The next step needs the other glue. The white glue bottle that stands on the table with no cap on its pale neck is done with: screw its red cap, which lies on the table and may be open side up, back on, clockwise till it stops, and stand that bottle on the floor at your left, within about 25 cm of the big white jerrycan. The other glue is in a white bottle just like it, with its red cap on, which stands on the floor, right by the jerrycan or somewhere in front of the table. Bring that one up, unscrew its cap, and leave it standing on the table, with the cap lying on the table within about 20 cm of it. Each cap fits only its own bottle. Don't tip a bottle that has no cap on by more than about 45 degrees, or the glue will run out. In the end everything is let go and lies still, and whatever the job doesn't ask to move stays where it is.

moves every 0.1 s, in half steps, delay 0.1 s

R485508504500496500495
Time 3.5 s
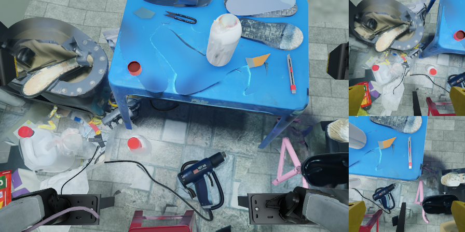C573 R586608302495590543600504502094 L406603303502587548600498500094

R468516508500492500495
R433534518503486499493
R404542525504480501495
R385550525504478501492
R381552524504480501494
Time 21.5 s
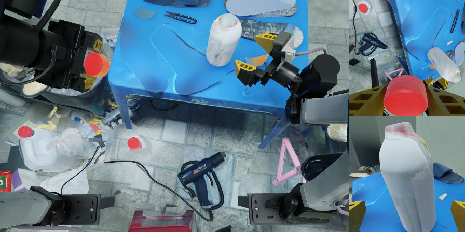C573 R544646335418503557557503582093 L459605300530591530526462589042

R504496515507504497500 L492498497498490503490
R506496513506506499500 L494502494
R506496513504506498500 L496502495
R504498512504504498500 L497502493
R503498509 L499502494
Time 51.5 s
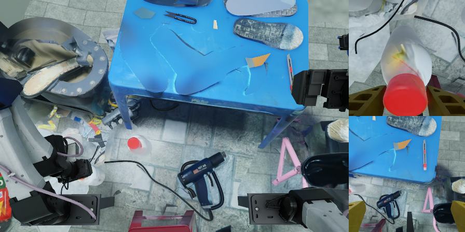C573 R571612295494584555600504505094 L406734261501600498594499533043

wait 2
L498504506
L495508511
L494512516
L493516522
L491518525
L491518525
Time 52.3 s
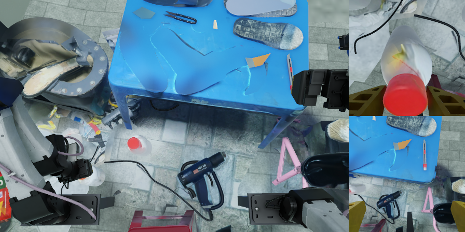C573 R571612295494584555600504505094 L406735261502600497595499532043

L493518522
L493518522
L493520522
L493520522
L494522520
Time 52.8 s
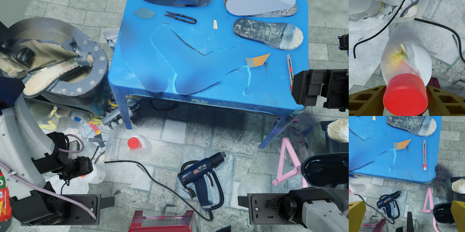C573 R571612295494584555600504505094 L405738263502600497595499532043

L493518517
L494518516
L494520516
L494522516
L494522516
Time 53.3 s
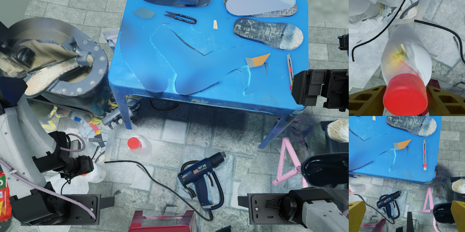C573 R571612295494584555600504505094 L405741264502600497595499532043

L494522516
L493522517
L493522517
L493522517
L493522517
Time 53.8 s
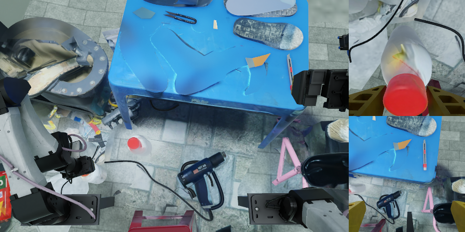C573 R571612295494584555600504505094 L405744264502600496595499532043

L493522517506500502490
L493524517506500502490
L493522517
L494522516
L494522516
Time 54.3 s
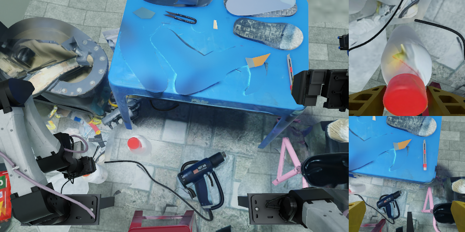C573 R571612295494584555600504505094 L405747264502600496595499532043

L493518517
L494518516
L493520517
L494522516
L494520516
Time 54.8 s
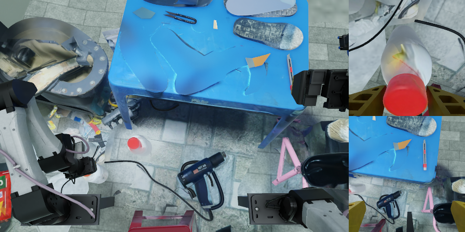C573 R571612295494584555600504506094 L405750264502600496595499532043

L494518516
L493518517
L500500500500500500490
hold
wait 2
L498500503502500501524
